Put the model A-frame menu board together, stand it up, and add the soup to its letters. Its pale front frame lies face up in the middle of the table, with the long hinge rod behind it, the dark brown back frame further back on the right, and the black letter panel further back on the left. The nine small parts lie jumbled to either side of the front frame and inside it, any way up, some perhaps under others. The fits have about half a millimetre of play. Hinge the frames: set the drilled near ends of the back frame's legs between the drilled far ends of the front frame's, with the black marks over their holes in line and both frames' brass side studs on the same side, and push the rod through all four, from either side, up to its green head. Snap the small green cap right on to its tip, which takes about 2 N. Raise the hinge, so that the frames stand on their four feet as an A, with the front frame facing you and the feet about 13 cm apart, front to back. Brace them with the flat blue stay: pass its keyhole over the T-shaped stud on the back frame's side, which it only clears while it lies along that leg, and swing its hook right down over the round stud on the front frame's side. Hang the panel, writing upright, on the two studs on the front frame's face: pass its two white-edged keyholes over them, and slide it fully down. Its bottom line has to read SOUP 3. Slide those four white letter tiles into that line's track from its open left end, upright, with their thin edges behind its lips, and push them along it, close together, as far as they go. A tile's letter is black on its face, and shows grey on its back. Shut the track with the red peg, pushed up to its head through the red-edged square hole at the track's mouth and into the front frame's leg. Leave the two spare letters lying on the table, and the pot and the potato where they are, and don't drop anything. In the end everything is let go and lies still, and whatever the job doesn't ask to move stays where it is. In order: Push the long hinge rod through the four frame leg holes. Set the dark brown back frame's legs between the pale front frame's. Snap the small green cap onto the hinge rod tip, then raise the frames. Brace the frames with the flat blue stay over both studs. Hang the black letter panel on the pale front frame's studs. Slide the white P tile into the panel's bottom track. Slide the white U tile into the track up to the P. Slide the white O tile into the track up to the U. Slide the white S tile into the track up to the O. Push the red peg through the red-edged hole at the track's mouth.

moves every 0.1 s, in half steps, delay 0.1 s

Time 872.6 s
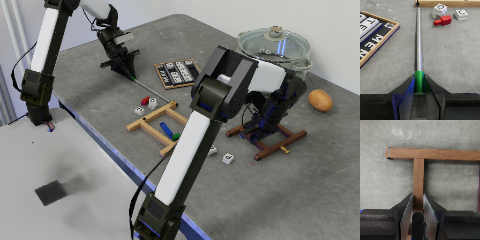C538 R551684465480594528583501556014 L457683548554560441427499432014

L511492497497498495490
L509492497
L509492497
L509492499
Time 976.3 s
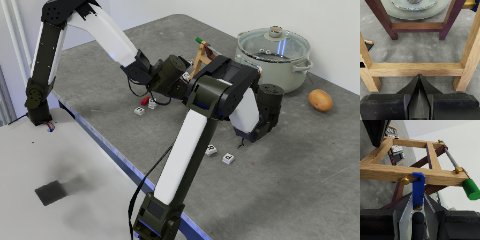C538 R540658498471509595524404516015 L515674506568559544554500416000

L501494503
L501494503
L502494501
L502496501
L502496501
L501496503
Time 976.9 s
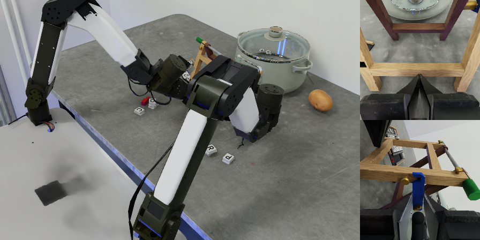C538 R540658498471509595524404516015 L515674507568559544554500416000

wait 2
R502500501501502498490
R499502502501504496490
R501502503504506495490
R499500502504506495490
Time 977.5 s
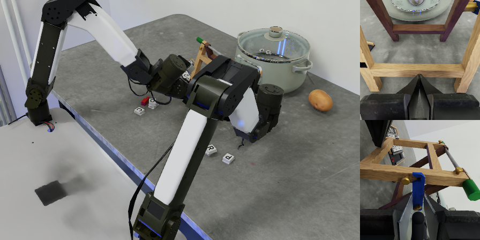C538 R540658498472509595523404516015 L515674507568558544555500416000

R497502501507504492490
R497504501509502486490
R499504502512502483490
R497504501512500481490
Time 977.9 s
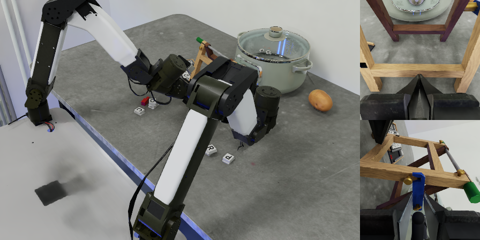C538 R540658498474507596518402511015 L515674507568558544555500416000

R498504499512500481490
R498504499510500480490
R498504499512502481490
R498504499512502481490
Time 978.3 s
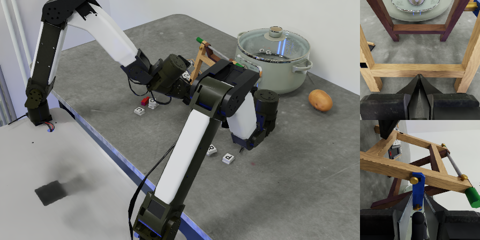C538 R540659498474503597506400505015 L515674507568558544555500416000

R498504499509500486490
R497502501505500489490
R497502501504500495490
hold
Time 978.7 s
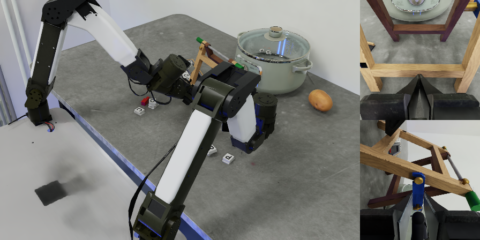C538 R540659498475500597499400500015 L515674507568558544555500416000

hold
hold
hold
L484488491
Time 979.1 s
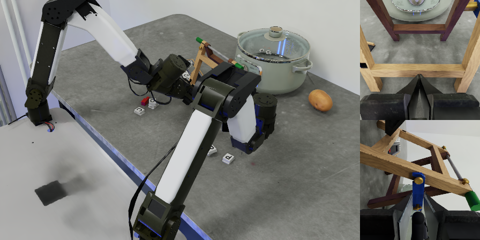C538 R540659498475500597498400499015 L515674507568558544555500416000

L468476482
L459478489491494501536
L457492503482490505536
L445504535462476509526
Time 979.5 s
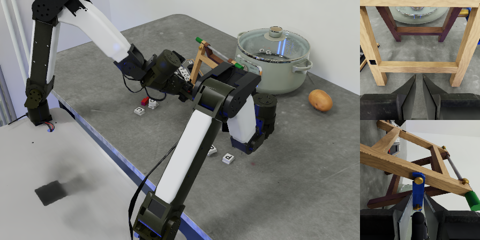C538 R540659498475500597498400499015 L510669505568559544556497417018

L435510553444468512507
L429514572432454517500
L431514573428450517500
L442518578430444522500
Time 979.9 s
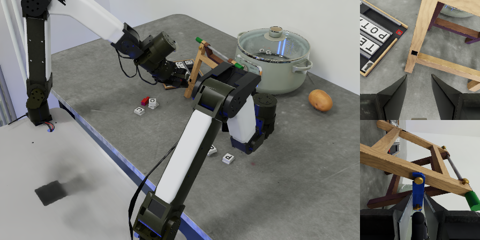C538 R540659498475500597498400499015 L499668518554576536574477437034

L452518581433440527500
L468522591438436531500
L475526593441436536500
L486526594448434540500
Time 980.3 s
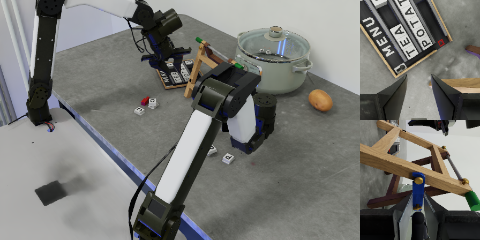C538 R540659498475500597498400499015 L494669537531593520594473481034

L487526590453434544500
L484522560466450536500
L478520529475466528500
L482510503484482518500
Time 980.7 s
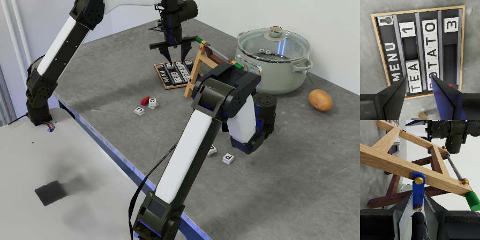C538 R540659498475500597498400499015 L495672555508600505597492521034

L489510496490488512500
L487510494493494508500
L492510493494496505500
L494510494494498505500
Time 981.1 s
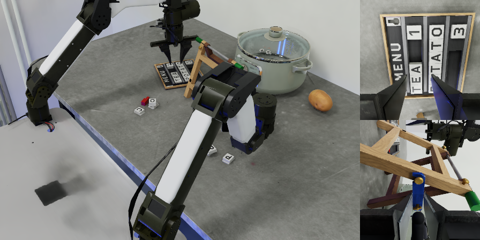C538 R540659498475500597498400499015 L494672556503600501596497527034

L494510494496498505500
L494510494496500505500
L495508494
L497504497
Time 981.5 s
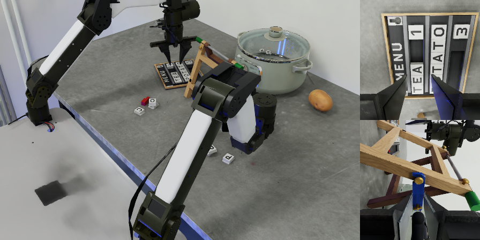C538 R540659498475500597498400499015 L493673556502600500596498528034

hold
hold
hold
hold
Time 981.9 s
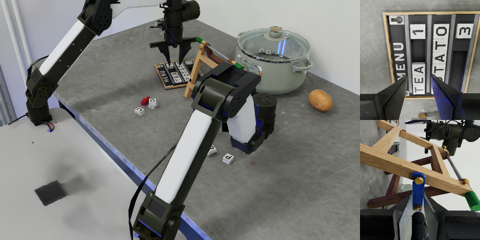C538 R540659498475500597498400499015 L493673555501600499596499528034

L501514498
L499526496
L501526498
L504516501
L503510503
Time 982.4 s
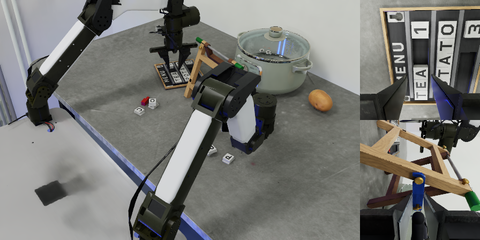C538 R540659498475500597498400499015 L492678555500600499596501527034

L502510501
L504508501
L503502503
L501502503
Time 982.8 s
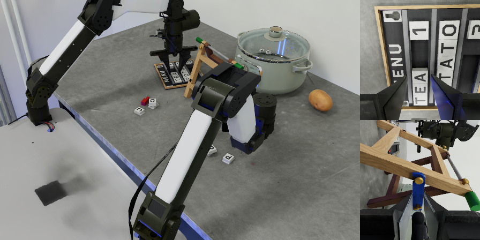C538 R540659498475500597498400499015 L493681555500600499596500527034

L501506503
L501504503
L501502503
hold
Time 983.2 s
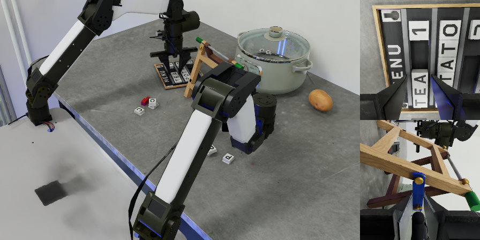C538 R540659498475500597498400499015 L492682554500600499596500527034

hold
L501500503500500500476
L501500503500500500476
L500500500500500500485
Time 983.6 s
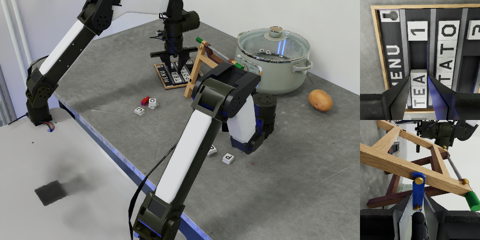C538 R540659498475500597498400499015 L493682555501600499596500527024

L500500500500500500488
L500500500500500500488
L500500500500500500488
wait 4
L500478500
L498454499
L489432495
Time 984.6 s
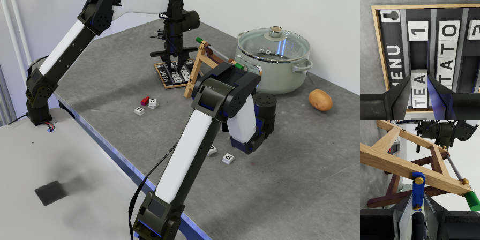C538 R540659498475500597498400499015 L493681555500600499596500527023

L480420490
L451426476503508497490
L431434466505516491490
L426448462507518490490
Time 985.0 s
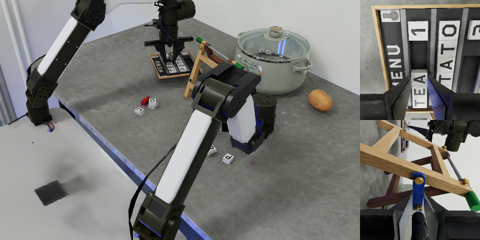C538 R540659498475500597498400499015 L486669551500600499597501525023

L435456467508520488490
L452462473508522488490
L463466476508524488490
L475470480515540484490
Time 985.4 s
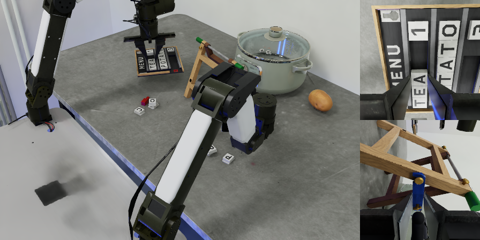C538 R540659498475500597498400499015 L473663544504600501599496513023

L482470478520558481490
L490466478527574479490
L496464478534580477490
L503464476538584480490
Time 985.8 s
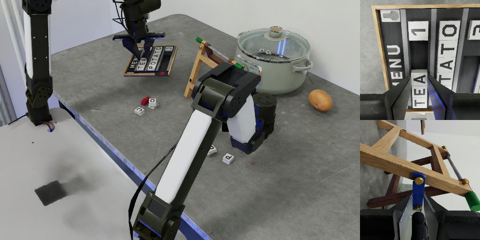C538 R540659498475500597498400499015 L468659539515599508596487476023

L512462476541584481490
L520460477547582483490
L524460476549580484490
L533458475553578485490
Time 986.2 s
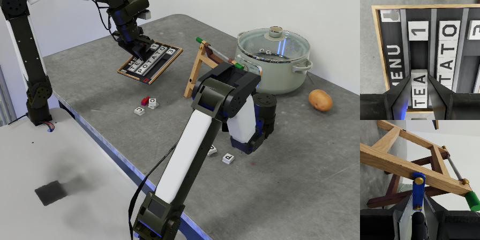C538 R540659498475500597498400499015 L468655533530594518570491429023

L538458472554576487490
L547454471558574489490
L551452470562572490490
L553454470564568490490
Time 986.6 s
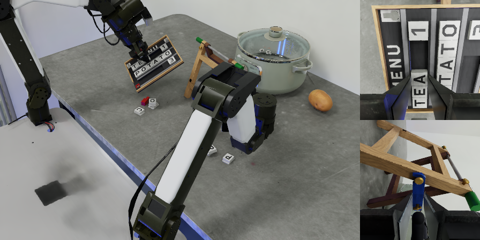C538 R540659498475500597498400499015 L473651526544585528529516406023

L553454472566566491490
L554456475569562494490
L554456475571560495490
L556458475573556495490
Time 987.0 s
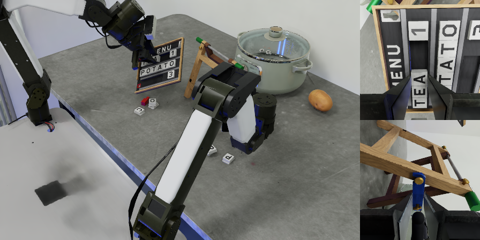C538 R540659498475500597498400499015 L481648520557574537488551415023

L555458477575554496490
L555458479574550498490
L554462481575546500490
L551466482551530497490
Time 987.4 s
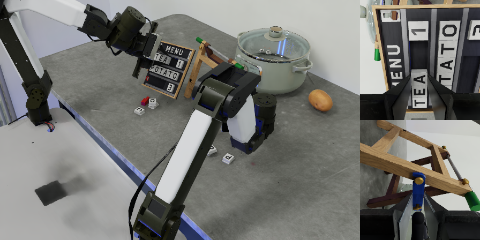C538 R540659498475500597498400499015 L489645515568559543461580454023

L549468484529514494490
L561470479511504491490
L575470473504500489490
L581474475500500487490
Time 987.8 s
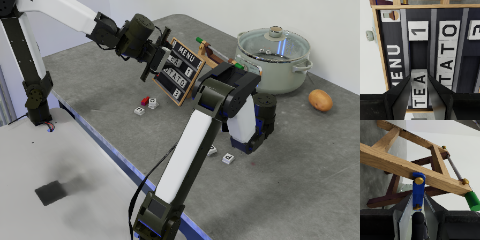C538 R540659498475500597498400499015 L496645512571553546453584474023

L577478480497498489490
L568480496498496487490
L558484510498498487490
L541484515497498489490
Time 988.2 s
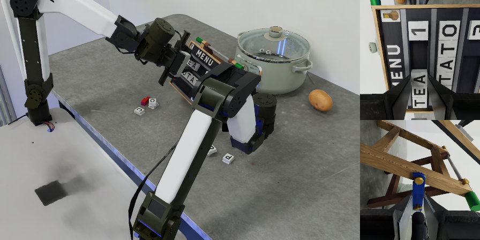C538 R540659498475500597498400499015 L510646508571553546453585475023

L532480510497500489490
L524474505497500489490
L519474500497500489490
L515474498499500489490
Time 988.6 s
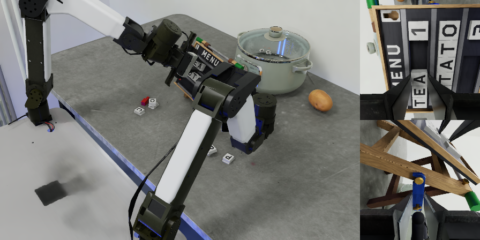C538 R540659498475500597498400499015 L514648510571553546453585475023

L511476499499500489490
L511474499499500489490
L511474499497500489490
L511474499497500489490
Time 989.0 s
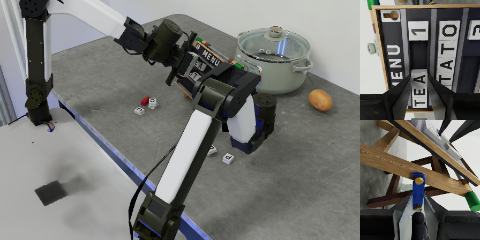C538 R540659498475500597498400499015 L515648510571553546453585475023

L509478499499500491490
L506482500498500493490
L502490501
L500494500
